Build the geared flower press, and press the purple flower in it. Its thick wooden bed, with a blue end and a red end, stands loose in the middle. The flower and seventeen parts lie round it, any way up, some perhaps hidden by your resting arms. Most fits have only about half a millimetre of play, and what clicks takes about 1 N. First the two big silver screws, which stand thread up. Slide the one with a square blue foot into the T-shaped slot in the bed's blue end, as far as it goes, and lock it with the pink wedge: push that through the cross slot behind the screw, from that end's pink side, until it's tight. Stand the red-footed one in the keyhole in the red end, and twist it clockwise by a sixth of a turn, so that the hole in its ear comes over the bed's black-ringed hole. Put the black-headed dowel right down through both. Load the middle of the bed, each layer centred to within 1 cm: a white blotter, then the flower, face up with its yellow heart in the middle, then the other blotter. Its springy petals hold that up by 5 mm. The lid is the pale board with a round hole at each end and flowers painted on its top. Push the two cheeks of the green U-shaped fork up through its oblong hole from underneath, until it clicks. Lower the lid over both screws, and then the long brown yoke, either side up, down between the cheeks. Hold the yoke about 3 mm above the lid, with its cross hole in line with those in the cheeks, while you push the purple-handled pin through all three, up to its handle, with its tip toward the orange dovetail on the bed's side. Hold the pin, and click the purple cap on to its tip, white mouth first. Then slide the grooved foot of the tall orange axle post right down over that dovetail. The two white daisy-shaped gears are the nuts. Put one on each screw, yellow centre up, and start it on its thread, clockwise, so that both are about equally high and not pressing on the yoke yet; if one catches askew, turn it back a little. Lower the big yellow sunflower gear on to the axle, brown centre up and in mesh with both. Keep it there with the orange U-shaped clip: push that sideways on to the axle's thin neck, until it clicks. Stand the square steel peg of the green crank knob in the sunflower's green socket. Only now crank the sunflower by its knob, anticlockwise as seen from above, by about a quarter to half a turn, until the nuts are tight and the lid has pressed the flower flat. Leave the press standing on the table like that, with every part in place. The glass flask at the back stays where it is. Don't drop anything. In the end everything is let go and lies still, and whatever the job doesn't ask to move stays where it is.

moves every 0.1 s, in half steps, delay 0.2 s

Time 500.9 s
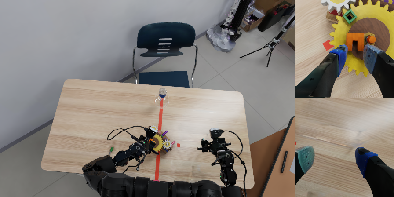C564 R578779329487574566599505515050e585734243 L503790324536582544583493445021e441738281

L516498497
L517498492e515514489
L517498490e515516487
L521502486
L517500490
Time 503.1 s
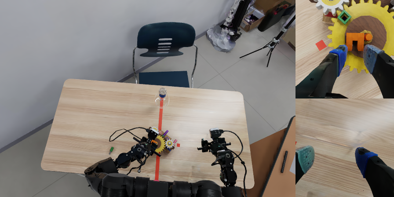C564 R578779329487574566599505515050e585734243 L505789323536582545585493447021e443741278

L483506510501492506490
L481502514503494506490
L479504514503494506490
L481504512503494506490
L479502512503494506490
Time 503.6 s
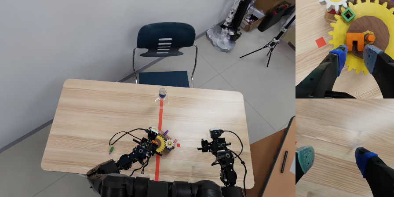C564 R578779329487574566599505515050e585734243 L506790322534582546587492451021e445742277

L485502509500496504490
L490502505
L494502503
L494502501
L494500503
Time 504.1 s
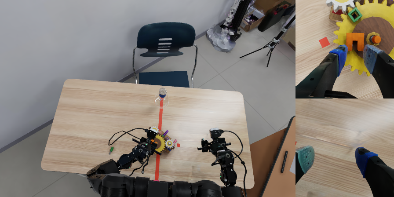C564 R578779329487574566599505515050e585734243 L505791323532582547588493453021e445742277

L496500500
hold
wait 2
L506502499502502500490
L512502499
L518502498502504498490
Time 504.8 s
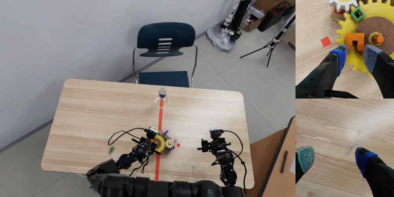C564 R578779329487574566599505515050e585734243 L504791323531582548588494453021e445742277

L522502496502506498490
L524502494502506498490e519514484
L518500494e515514485
L511502491
L509502491
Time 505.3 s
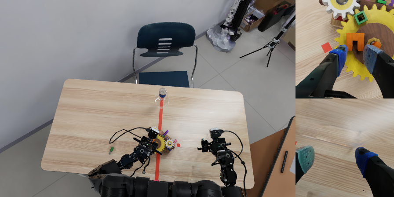C564 R578779329487574566599505515050e585734243 L506791325531581550587497451021e446743276

L509502493
L507502493
L507502493
L508500495
L506500495
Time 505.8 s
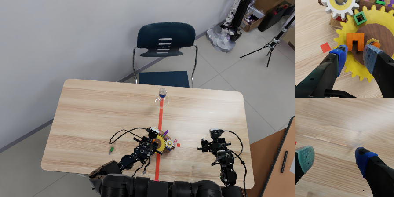C564 R578779329487574566599505515050e585734243 L506791324531581550588496452021e447744275

L504502496
L504502496
L504500496
L502502496
L504500496
L494494503
L487486511502502498490
L487488511
L491490513
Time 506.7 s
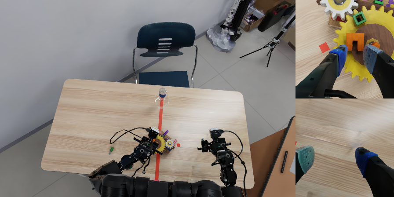C564 R578779329487574566599505515050e585734243 L506790324533581548587494450021e447744275

L493492511
L493492511
L493494511
L493494513
L493494511
L495496507
L496498504
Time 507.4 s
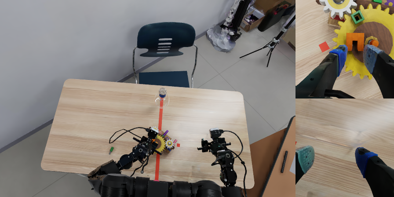C564 R578779329487574566599505515050e585734243 L505790324534581548586494450021e446743275

hold
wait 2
L502504496498496500490
L505506492496492500490
L511508489496492500490
L515510485494492501490
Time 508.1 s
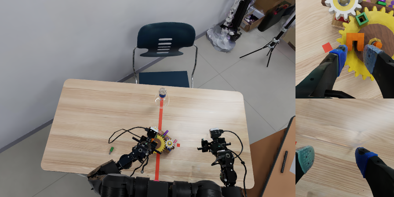C564 R578779329487574566599505515050e585734243 L505789325531580551588495453021e447744275

L515512483494492501490e528518477
L513508487e526518474
L509506487496498496490
L507506489
L507504491
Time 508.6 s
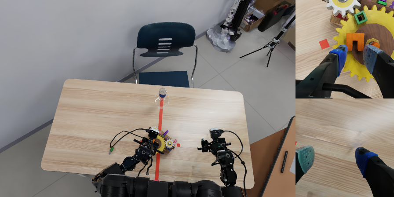C564 R578779329487574566599505515050e585734243 L506790324528581552591495459021e450746272

L507504491
L507504491
L505504493
L505504493
L505502493
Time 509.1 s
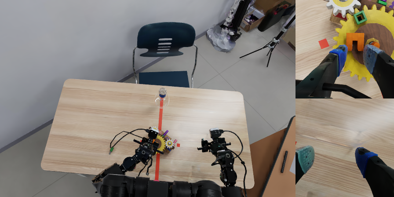C564 R578779329487574566599505515050e585734243 L506790324528581551591495459021e450746272

L503502494
L503502494
L496496500
L487490509500504500490
L485490509
L489492511
L491492511e502502496
L491494511
L491494511504496502490
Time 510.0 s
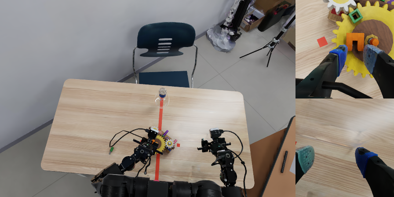C564 R578779329487574566599505515050e585734243 L506790323530582548590493456021e450746272

L493494511504496502490
L495494508
L497496506
L496498504
hold
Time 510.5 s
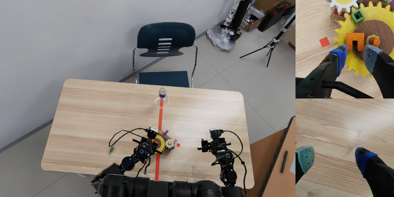C564 R578779329487574566599505515050e585734243 L505790323529582549590494457021e450746271

hold
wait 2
L506504497500496500490
L509506493500492500490
L515508489498492498490
L515512487496492500490
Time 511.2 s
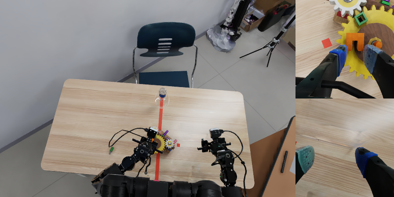C564 R578779329487574566599505515050e585734243 L505789325527581552592495461021e451747270

L513512487498492500490e534516473
L513508489e533516469
L511508487496498496490
L509506489
L509506489
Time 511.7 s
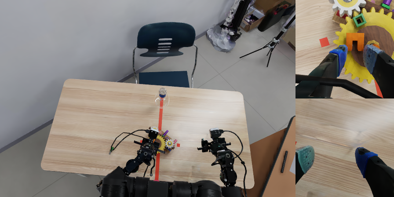C564 R578779329487574566599505515050e585734243 L507790324523581554594495467021e456749267

L509506489
L509504491
L509504491
L507504491
L507504491
L498498498
L488490505498504500490
L488492505
L491494509e502500496
L493496509e503502494
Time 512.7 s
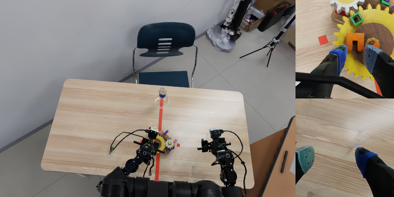C564 R578779329487574566599505515050e585734243 L506790323525582551594494465021e456749267

L495496507
L495496507
L493496507
L495496507
L497496506
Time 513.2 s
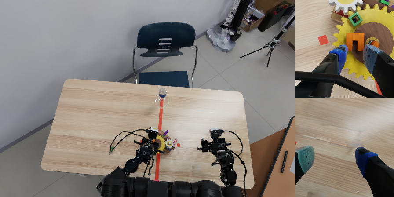C564 R578779329487574566599505515050e585734243 L506790323525582551593494465021e456749267

L496498504
hold
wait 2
L504504498502504498490
L507508493502510498490
L507514489498514500490
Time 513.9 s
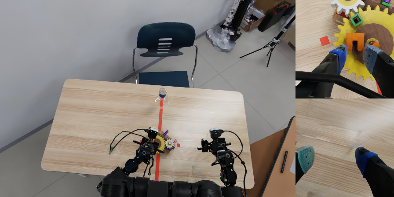C564 R578779329487574566599505515050e585734243 L506789324525581553593494464021e456749266

L505512490498512500490
L505508492498506498490
L503506492
L503506492
L503506492
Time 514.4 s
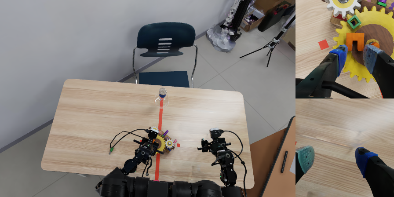C564 R578779329487574566599505515050e585734243 L506790324528580553591494459021e455749266

L505506492
L503504494
L501504494
L501504494
L502504496
L502504496
L502504496
L494496505
L485488513500500500490
L487488513
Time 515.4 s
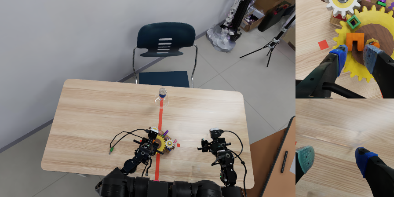C564 R578779329487574566599505515050e585734243 L506791324529580552591494458021e454749266

L489490513
L493490513506498499490
L493490513506498499490
L493490513506496501490
L493490515506496501490
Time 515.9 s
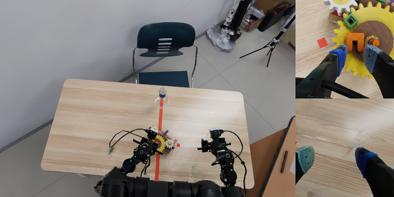C564 R578779329487574566599505515050e585734243 L506790323531581549590492457021e453748266

L497492510
L497496506
L498496504
L498498504
hold
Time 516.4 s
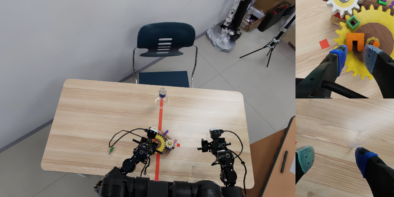C564 R578779329487574566599505515050e585734243 L505790324530580551590493458021e453748266

hold
L504504496498498502490
L507506491
L511508489498498500490
L513510487496498502490
L513510485
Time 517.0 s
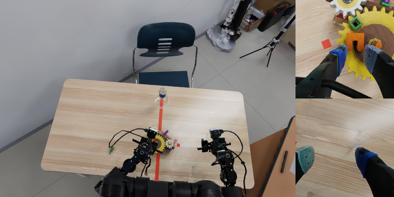C564 R578779329487574566599505515050e585734243 L505790324528580553592495460021e454749266

L515508487
L509506491
L507506491e511504491
L507506491e509504491
L509506489
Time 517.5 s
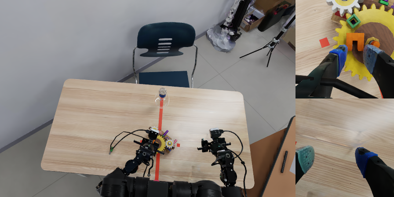C564 R578779329487574566599505515050e585734243 L506790323525581553592497461021e456749266

L507506491
L507506491
L507506491
L507506491
L507504491
L507506491
L507506491
L511506489
L515506485
L519506482
L522506480
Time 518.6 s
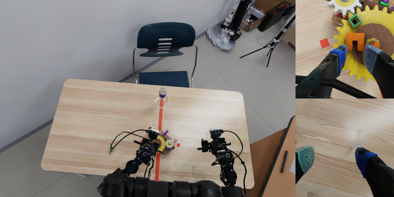C564 R578779329487574566599505515050e585734243 L506791324524580554593497462021e457750265

L526506478494504499490
L528506475494504497490e523506486
L528506477494504497490e523506484
L526506478494504497490
L524506480494504497490
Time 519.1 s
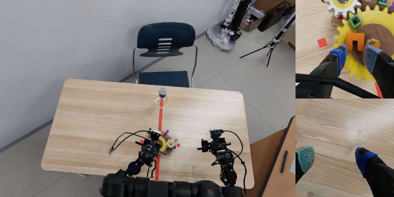C564 R578779329487574566599505515050e585734243 L509791322523580555593498463021e459750264

L524506480494504497490
L522506480494506497490
L517506482496506498490
L513506485496504498490
L513506485494504497490
